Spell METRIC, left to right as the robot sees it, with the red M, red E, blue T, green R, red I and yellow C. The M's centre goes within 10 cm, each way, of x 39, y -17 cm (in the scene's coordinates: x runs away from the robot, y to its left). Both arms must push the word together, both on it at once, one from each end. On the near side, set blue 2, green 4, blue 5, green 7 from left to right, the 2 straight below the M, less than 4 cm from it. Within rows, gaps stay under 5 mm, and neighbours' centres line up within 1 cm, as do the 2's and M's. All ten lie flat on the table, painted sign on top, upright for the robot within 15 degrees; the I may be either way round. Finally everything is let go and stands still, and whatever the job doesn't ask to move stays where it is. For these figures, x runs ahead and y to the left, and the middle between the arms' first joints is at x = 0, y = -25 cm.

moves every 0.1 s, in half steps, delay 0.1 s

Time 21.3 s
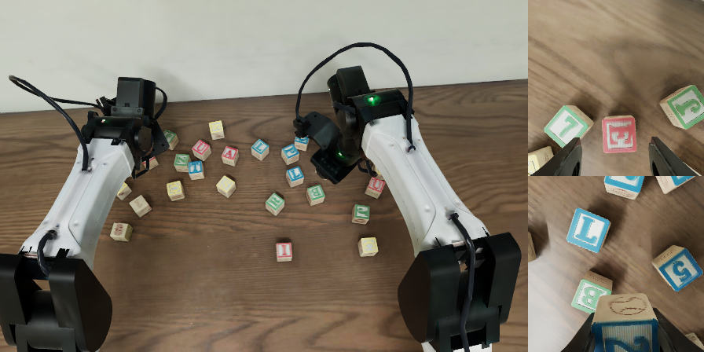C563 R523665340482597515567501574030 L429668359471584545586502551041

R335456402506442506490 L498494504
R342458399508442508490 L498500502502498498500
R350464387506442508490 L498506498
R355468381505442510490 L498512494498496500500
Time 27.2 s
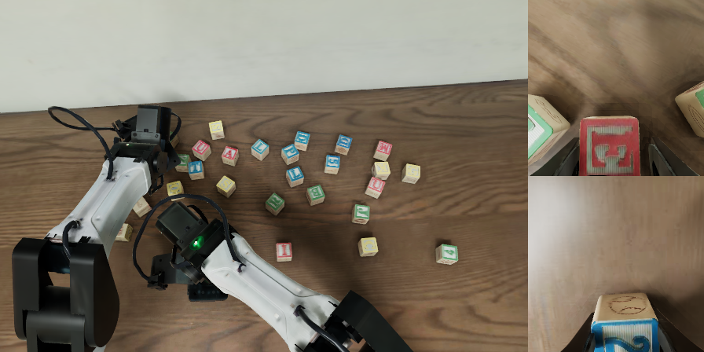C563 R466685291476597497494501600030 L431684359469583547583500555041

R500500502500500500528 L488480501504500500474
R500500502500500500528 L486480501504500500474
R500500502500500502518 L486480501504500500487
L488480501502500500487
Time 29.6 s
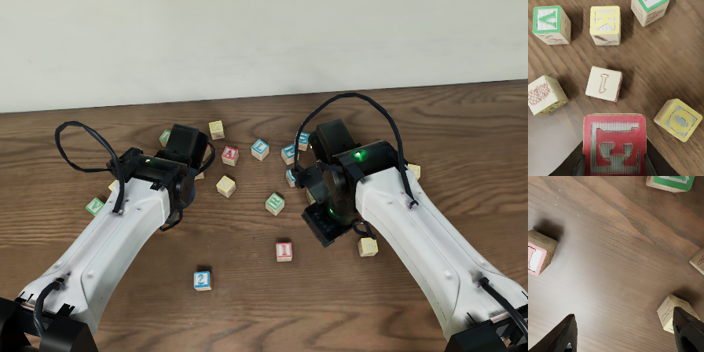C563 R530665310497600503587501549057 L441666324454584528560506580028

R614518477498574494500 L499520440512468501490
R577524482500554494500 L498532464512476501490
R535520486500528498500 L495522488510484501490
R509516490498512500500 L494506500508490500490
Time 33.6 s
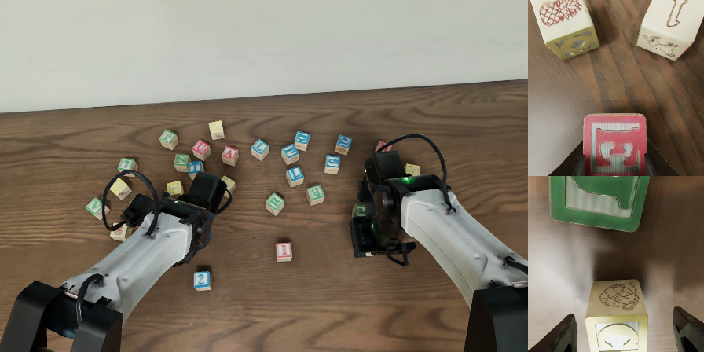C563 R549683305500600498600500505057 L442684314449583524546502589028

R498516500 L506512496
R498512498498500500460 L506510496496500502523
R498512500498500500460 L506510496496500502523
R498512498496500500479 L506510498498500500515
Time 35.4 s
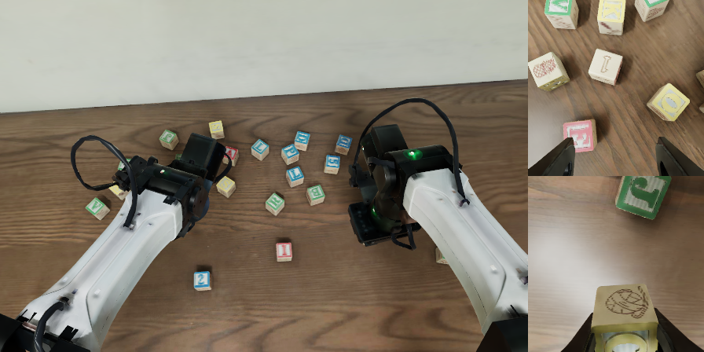C563 R544666307501600497596500528030 L446661325455582535558498581050

R409482515504370502490 L542502611486590497500
R411492507502366502490 L550512597484594499500
R410494505504364502490 L555512595486596497500
R412510499502366502490 L553516583490588497500
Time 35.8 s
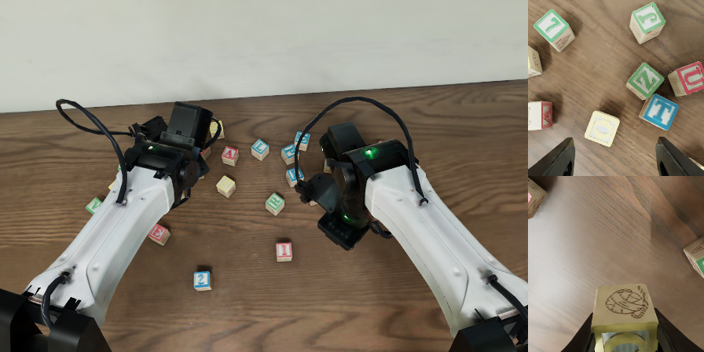C563 R532665308501600498568501573030 L450661341470584545582498557050

R414524495502368502490 L550520575492582498500
R434538492500394502490 L536544540490560497500
R452544493500418502490 L525564511488542497500
R478530497502452500490 L518550499490524497500
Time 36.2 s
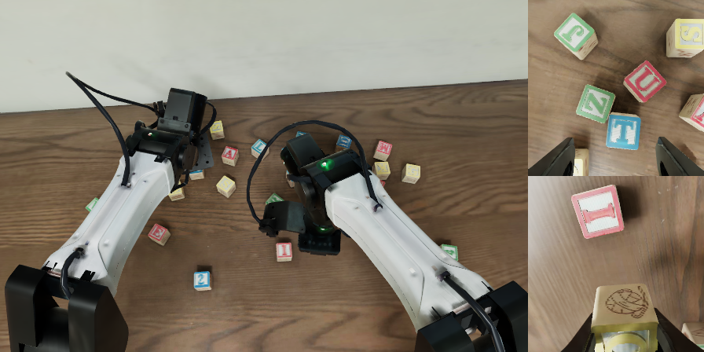C563 R519669306501600498509502600030 L456667352488586549598501522050

R494518498502476500490 L516536495492512498500
R496506500502488500490 L512522499496508496500
R496502500500492500490 L512516501498506496500
R496500500500494500490 L512514499496506496500
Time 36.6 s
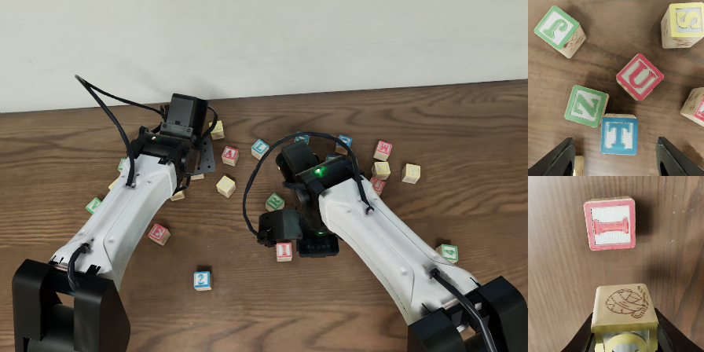C563 R518672306500600498496502600030 L457670352490587548598502518050

R494500500 L512512499496506496500
R494500500 L510510499496506496500
R494500500 L510510499496506496500
R494500500 L512510499496506496500
R494500500 L512510499496506496500
R496500500 L510510499496506496500
R496500500 L510510499496506496500
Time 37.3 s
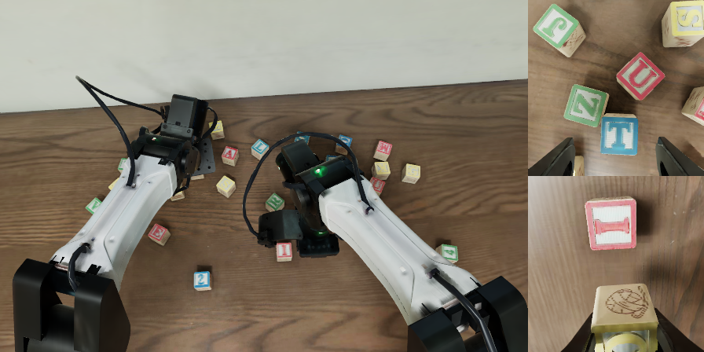C563 R518672306500600498495502600030 L457671352490587548598502518050

R496500500 L512510499496506496500
R496500500 L512510499496506496500
L512510499496506496500
R496524496 L508538496494510494500
R497548490498496498490 L506564494490512493500
R499568484496496496490 L504584492490512493500
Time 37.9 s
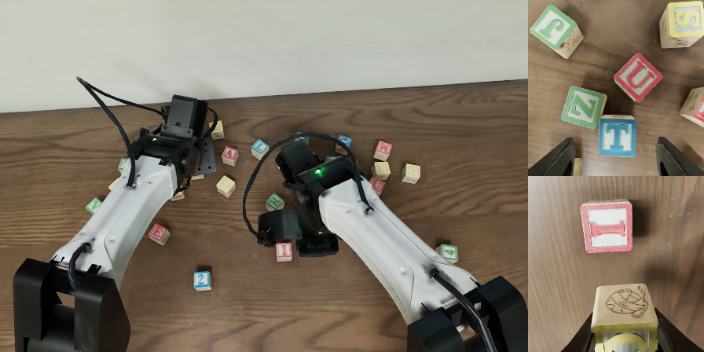C563 R518674307500600500494500600030 L458672352491587548599501516050

R501574482494498496490 L502590492490508495500
R505552490 L498560496494504498500
R506528496498502500490 L498526500500500500500
R504512500 L498504504
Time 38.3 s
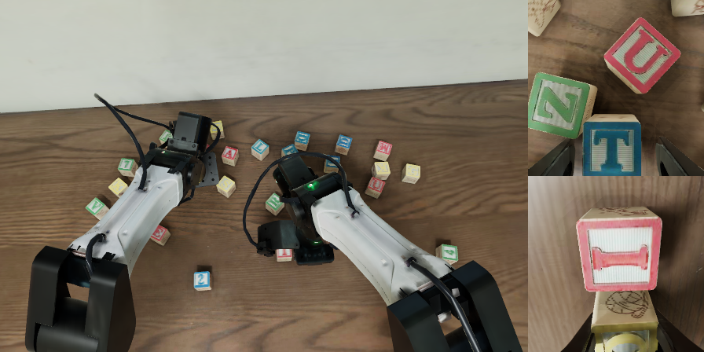C563 R517683305501600498493502600030 L458683351493588546599501514050

R504506498
R504504494
R504504496
R504504496
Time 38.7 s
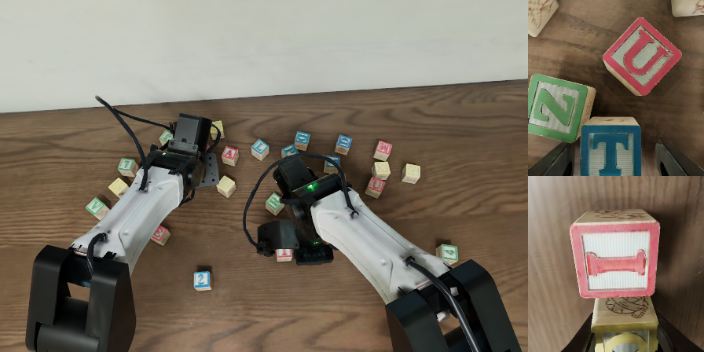C563 R517684306500600499493501600030 L458684351493588547599501514050

R504504496
R504504496
R504504496
R504504496
R506504496
R504502496
R502502496
R502502496
R502502496
R502502496
R502502496
R500502496
R502502496
R502502496
R500502496
R502502496500500500528 L502498500500500498465
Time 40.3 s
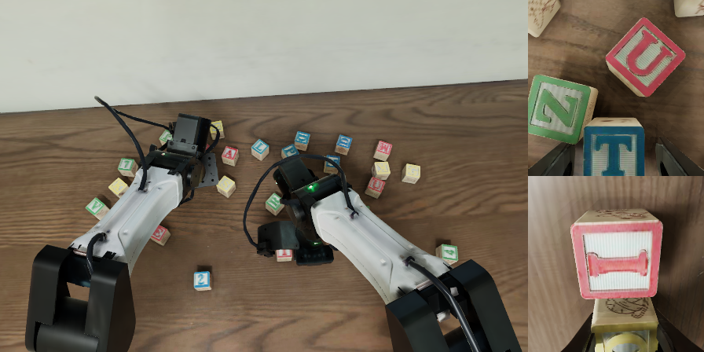C563 R517684306500600499493501600030 L458684352493588547599501514050

R502502496500500500528 L502498500500500498465
R500500498500500500518 L502498500500500498484
R498492506 L502498500500500498486
R496492506 L502498500500500498486
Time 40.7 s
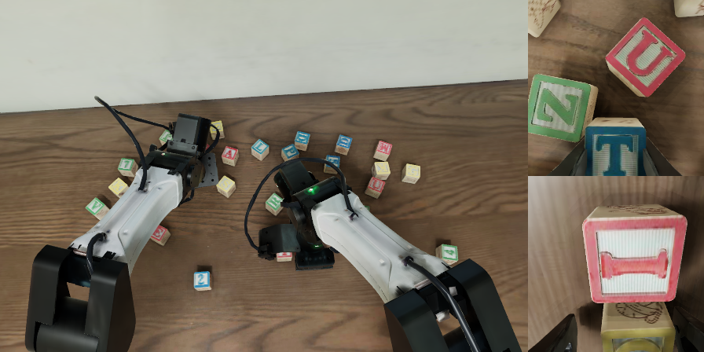C563 R518685304501600498493503600057 L458684352493588547599501514030

R498492506 L502498500500500498486
R493470516506500502500 L504470508504500498490
R489450525512500505500 L505442514510500497490
R486428527512500505500 L505422516510500497490
R486406531512500505500 L505404518510500497490
R486382533516502507500 L507382522512500497490
R486368533518502509500 L507370522514500497490
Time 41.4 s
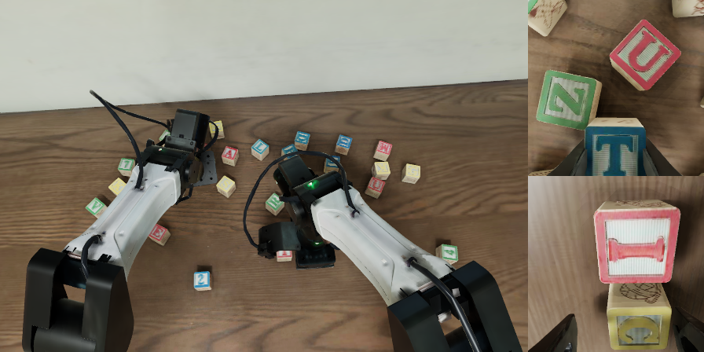C563 R518682304502600495493505600057 L457681351492589545599501514030

R490386539513522513500 L520392497510502497490
R493410552509542517500 L534418474506502498490
R499432578509574525500 L553434453506502498490
R502442602510600531500 L568448436506502498490
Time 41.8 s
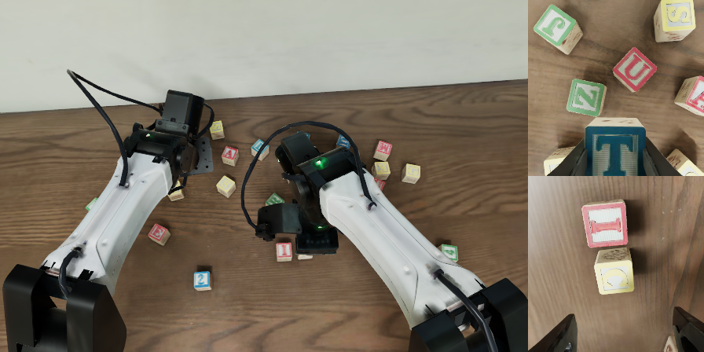C563 R518667308498600499504501600057 L458667349493588547599500514030

R515460621512618535500 L577458420506502500490
R527470630512628537500 L571462418508500502490
R550474641518634533500 L559468413508498502490
R570476646522638529500 L551474413508498500490
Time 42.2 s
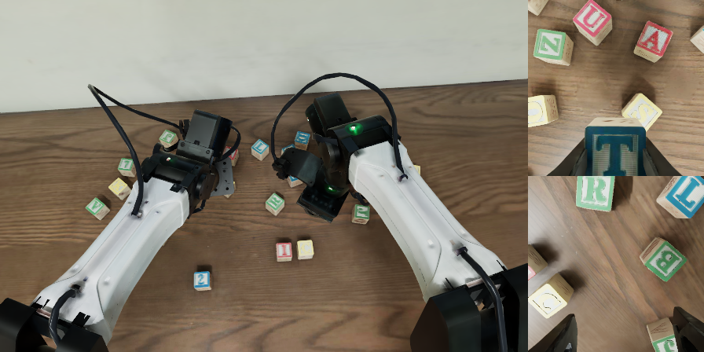C563 R523663327486598511556498583057 L470662336496588547600500509030

R598482642525638525500 L545482410506498500490
R622488639527640520500 L543488410506498500490
R651494629529640512500 L539494410506498500490
R669498620532640508500 L537500410506498500490
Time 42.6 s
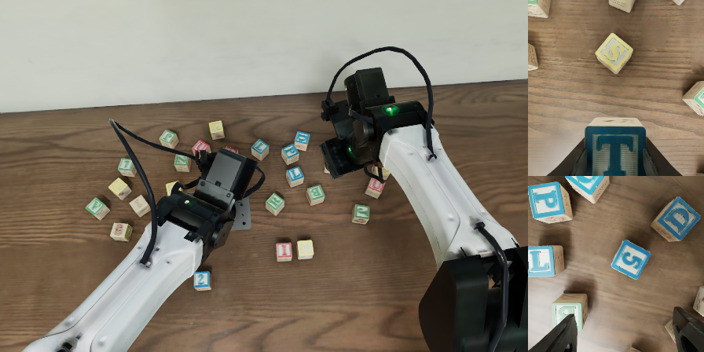C563 R537664348490594533596500529057 L477662320497588548600500506030

R657498591532622502500 L529510420506496500490
R642496570530604500500 L522518429506496500490
R594518534516570497500 L511536451504494504490
R557542511506544496500 L504550468500494506490
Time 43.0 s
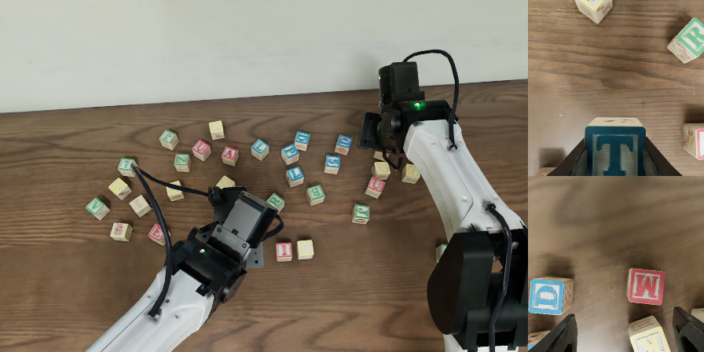C563 R560668361512589544596500472057 L482666306499588548600499504030

R526532507504522496500 L501540486500496504490
R508522502500510494500 L498530496498498504490
R504508504500506494500 L500522498
R506502506502504496500 L502520498
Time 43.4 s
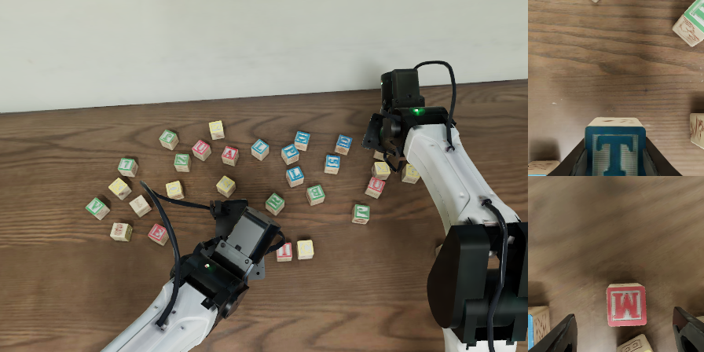C563 R563672362518588544592500462057 L482669304498587548600499505030

R506502506502504496500 L502520498
R506502506 L502518498
R506502504 L502518498
R506502504 L502518496
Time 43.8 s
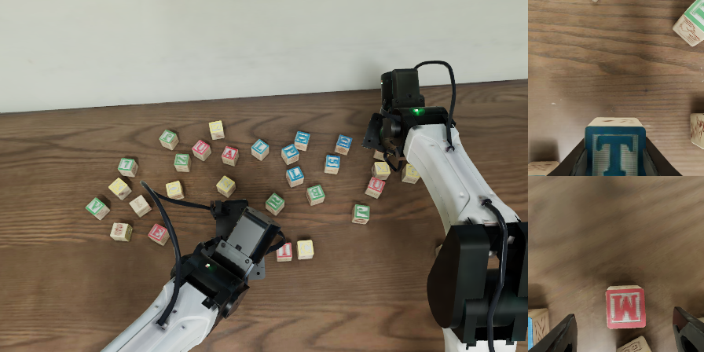C563 R563672362518588544592500462057 L483670304498587548600499505030

R506502504 L502518496
R506502504 L502518496
R506502504 L502518496
R506502504 L502518496
R502498504 L500514498
R500494506 L500506500
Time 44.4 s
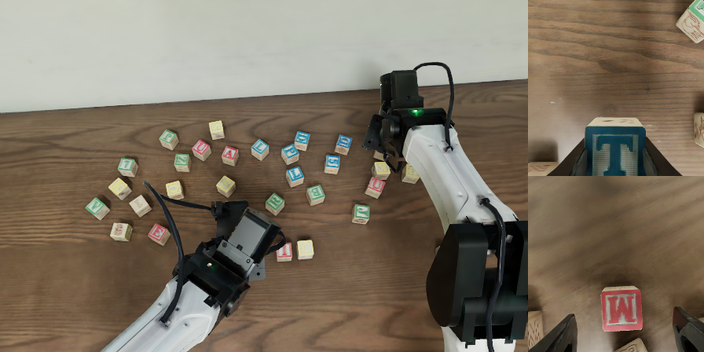C563 R564673362520588543592499461057 L482671304498588547600500505030

R500492506
R500492506
R500492506
R498520502500500500500 L504524496
R498548500500498500500 L504548492500500502490
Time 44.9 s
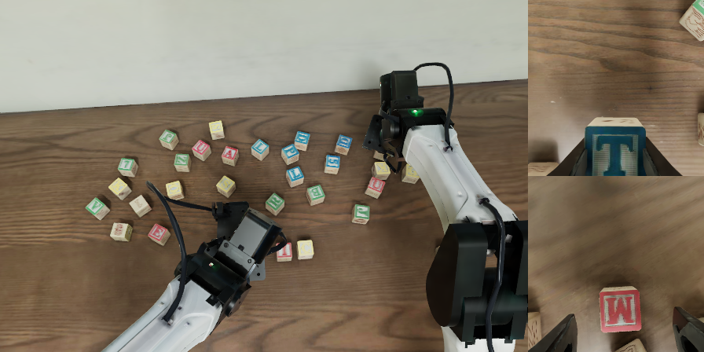C563 R564673362520588544592499461057 L483672304497588548600501505030

R498566494 L499566488
R499576486492498502500 L495570488496500504490
R499550490494498500500 L494544498
R500520498500498500500 L496522502500500500490
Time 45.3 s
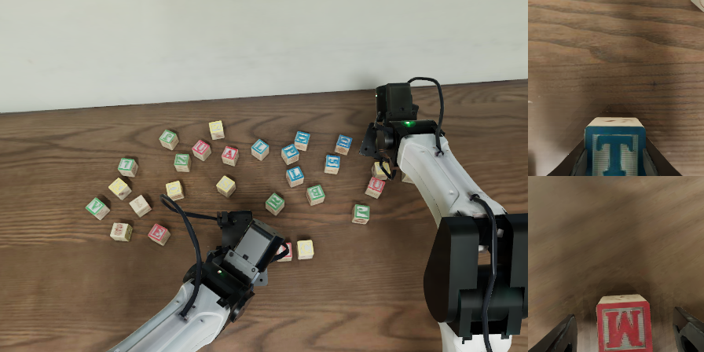C563 R564682362520587544592499460057 L483682303497588548600501505030

L498506504
L496502502
R498500496 L494502500
L494502500
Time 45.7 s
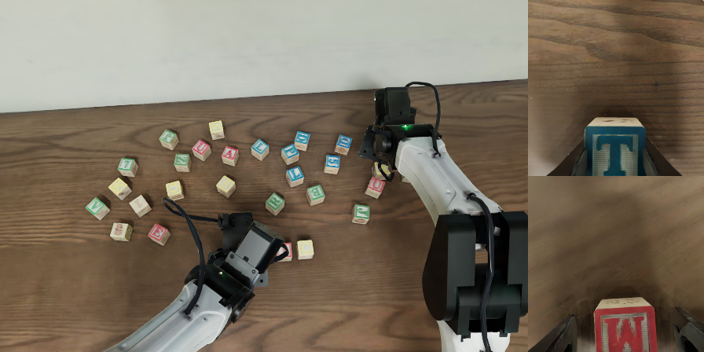C563 R564684363520587545592499460057 L483683303497588548600501505030

L496502500
R498496498 L496502500
L496502500
R498496498 L496502500
R498494500 L496502500
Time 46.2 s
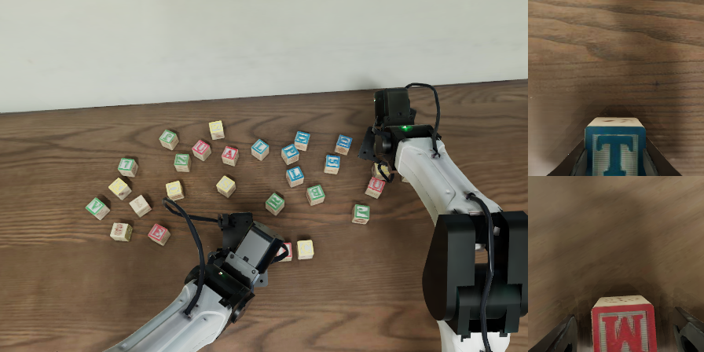C563 R564684362520587544592499460057 L483683303497588548600501505030

R500492502 L496502500
R500490502
R500490502
R498490502
R500490504
R500490504502498500460 L500500500500500500514
R500490504502498500460 L500500500500500500513
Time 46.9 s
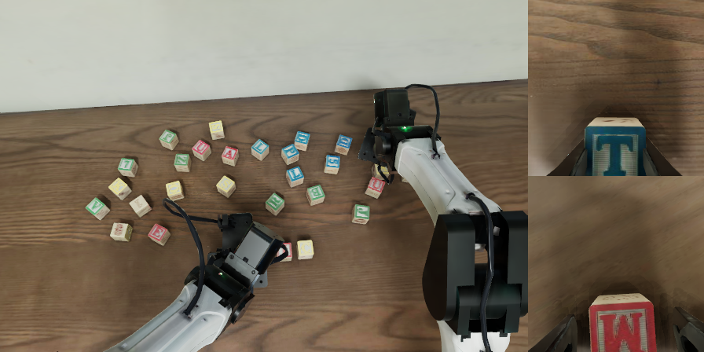C563 R564685362520588544592499461046 L483684303497588548600501505031

R498490504502498500479 L500500500500500500510
R498490502500498502485
R500490502500498502485
R500490504502498500485
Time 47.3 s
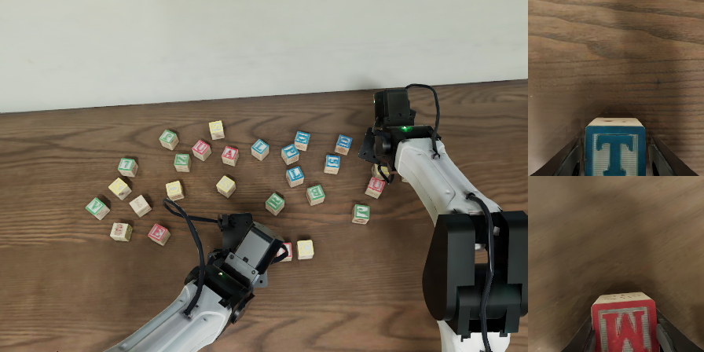C563 R564684362520587544592498461030 L483684303497588548600501505041

R497466510506498500490 L506476508504500498500
R497442514510498501490 L511454515508500494500
R499422516510500501490 L511432517508500494500
R499402518510500501490 L513410519508500494500
R499374520512498501490 L517380525513500491500
R498350526518498501490 L518362527515500489500
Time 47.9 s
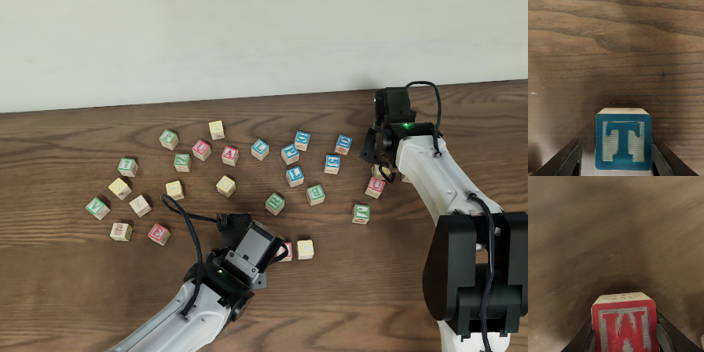C563 R565683360520589540592497461030 L482680302495589545600503505041

R503364510514490503490 L524388529508508492516
R506386494512482505490 L530418534500516494516
R509404482512466505490 L539442544496528494507
R518420467512456505490 L545458555492536494500
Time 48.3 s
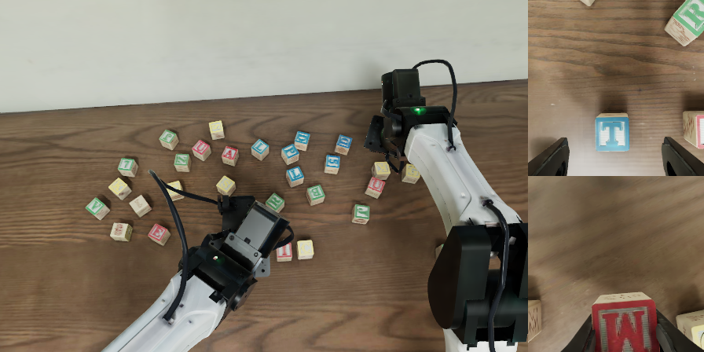C563 R564671360518589543594498466030 L485666305498589546600502501057

R519436455512446503490 L549474559490544495500
R511446445508440502490 L553478559490548495500
R500452436508434502490 L553480557490552495500
R492456435510432503490 L551480557492552496500
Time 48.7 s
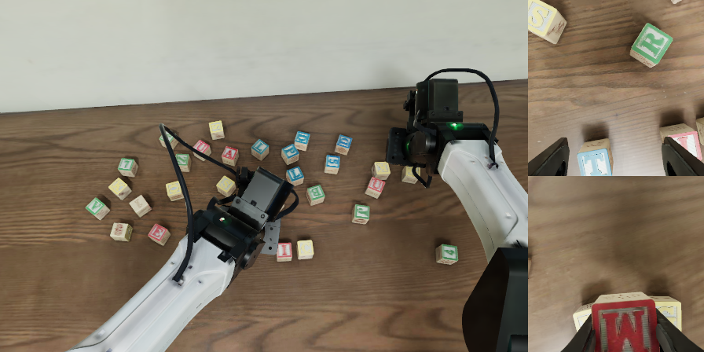C563 R569666351507588547599499488030 L491664314506591540598502482057

R488460429510430503490 L547484557492554496500
R486464427510430503490 L543488555492554496500
R482470423510430503490 L539492554492554496500
R481476419512430505490 L535494552494552496500
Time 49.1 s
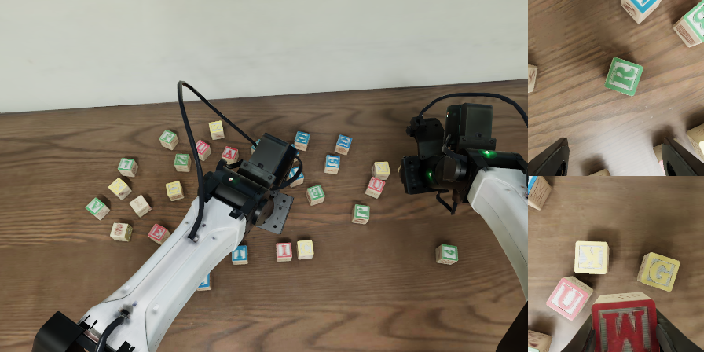C563 R569666339493589545599500515030 L496665322512594533593502462057

R480484425514434503490 L531494548498546494500
R482490435516438503490 L526490542500540494500
R482508457514452505490 L517514523498528494500
R484524473508466506490 L509540511496518494500
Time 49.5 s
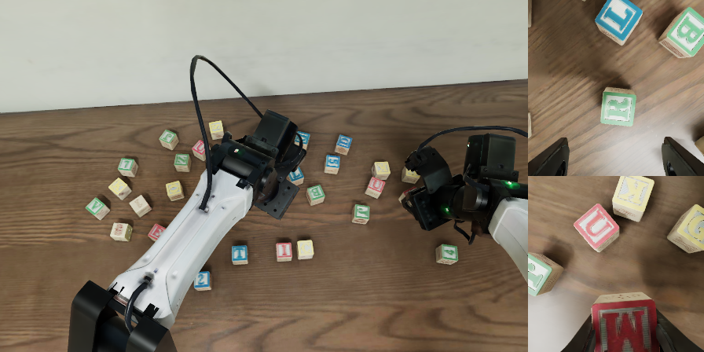C563 R568669325478589541589501546030 L500667329518595525581500442057

R485518489506480504490 L510536503498510496500
R488510499504490502490 L508528494498504500500
R492504504504494502490 L506516494
R492502502 L506506498
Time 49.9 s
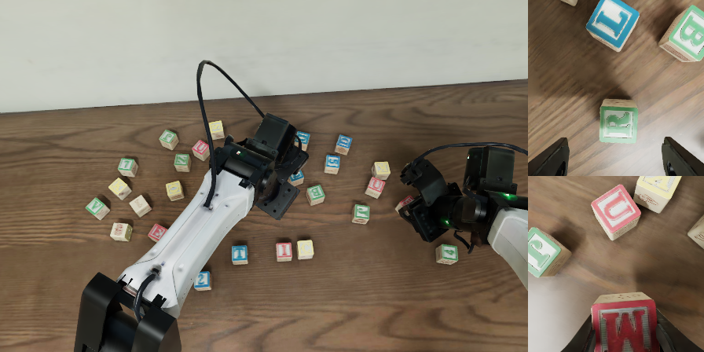C563 R567672323474588541584500554030 L501672331519595525579500438057

R494502500 L504504498
R494502500 L504502498
R494500500 L504502498
R494500500 L504502498
R496500500 L504502498
R496500500 L504502498
R494502500 L504502498
R494500500 L504502498
R494500500 L504502498
R494500500 L504502498
R494500500
R494502500
R494500500
R494502500
R494526496498498506490 L500526498496506498500
R494550492496498508490 L498554496494512500500
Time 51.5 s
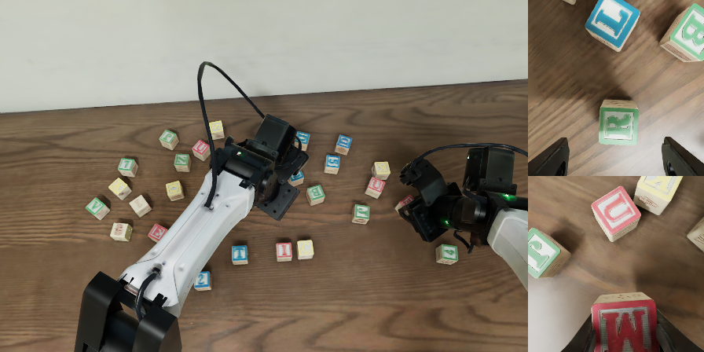C563 R567672323474587541584499555030 L501672331519595525579500438057

R493566490496498508490 L500570492494512500500
R493568490496498508490 L499576490494508502500
R496542498500498504490 L500544494
R498520502502498502490 L504514498502502498500
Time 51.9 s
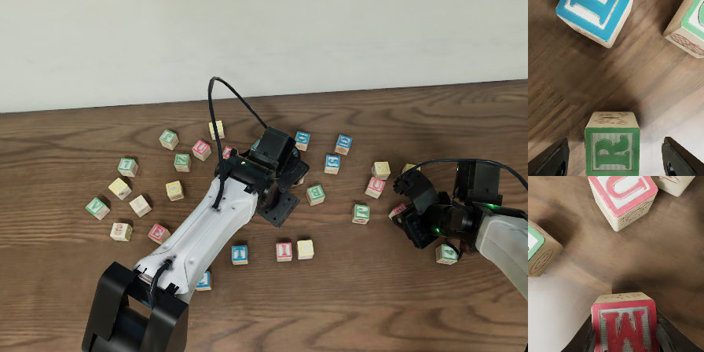C563 R566682322473588540583501555030 L502682330520595522576499435057

R500504504 L504498500
L502494498
L502486498
L502482500
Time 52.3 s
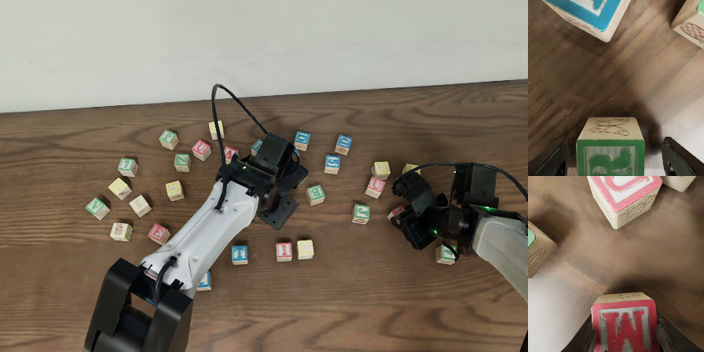C563 R566684322473587541583500556030 L502686330520595522576499435057

L502482502
L502482502
L504482500
L504482500
L502482502
